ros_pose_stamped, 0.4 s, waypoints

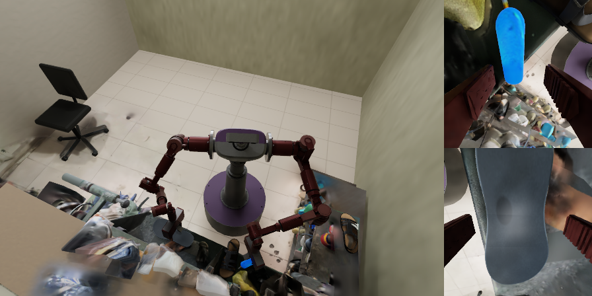R 495 -369 62, 11 -4 -99, 92 -36 12, 92. L 617 96 74, -1 0 -100, -92 -39 1, 50. Base. Camera 963 -54 1516, -62 -4 -79, -6 100 0
right_pose: {position: {x: 0.4953, y: -0.3693, z: 0.0621}, orientation: {x: 0.825, y: 0.562, z: 0.037, w: 0.047}}
right_gripper: {position: 0.0920}
left_pose: {position: {x: 0.6170, y: 0.0958, z: 0.0737}, orientation: {x: 0.833, y: -0.554, z: -0.003, w: 0.002}}
left_gripper: {position: 0.0502}
base: {forward: 0.0000, left: 0.0000, turn_left: 0.000}

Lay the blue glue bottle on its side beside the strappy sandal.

right_pose: {position: {x: 0.4953, y: -0.3713, z: 0.0895}, orientation: {x: 0.822, y: 0.561, z: 0.062, w: 0.074}}
left_pose: {position: {x: 0.5877, y: 0.1275, z: 0.1258}, orientation: {x: 0.832, y: -0.554, z: -0.003, w: 0.002}}
left_gripper: {position: 0.0505}
